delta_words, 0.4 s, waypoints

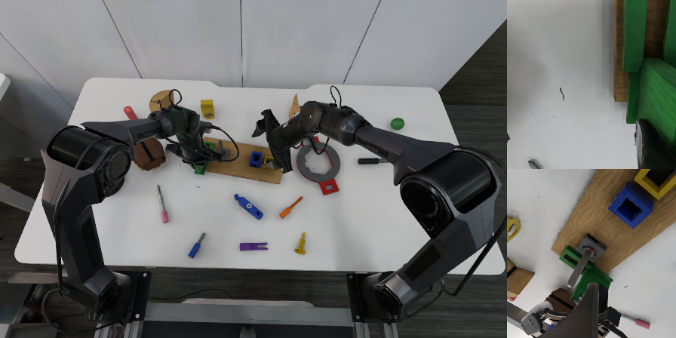R 36 607 359, -48 86 17, 34 36 -87, 79. L -158 712 363, -1 100 -2, 98 1 -20, 14. Camera 765, 2 90 44, 100 -2 0

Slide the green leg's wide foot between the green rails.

R right 0 cw 1 open 1 L away 3 ccw 1 close 14
